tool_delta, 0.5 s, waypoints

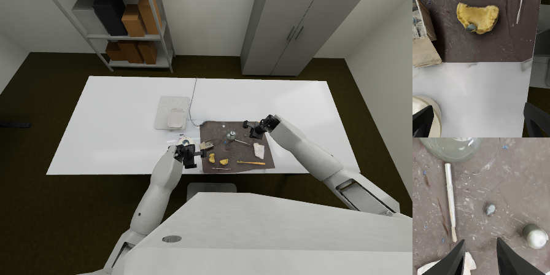R 307 815 324, -20 98 7, 35 1 94, 31. L -72 789 160, 30 95 5, 9 3 -100, 88. Base. Head 0 69. Camera 894, 0 94 35, 100 0 0

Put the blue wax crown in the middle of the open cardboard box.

R503508523500499501501 L453500468500519496501 B500500500
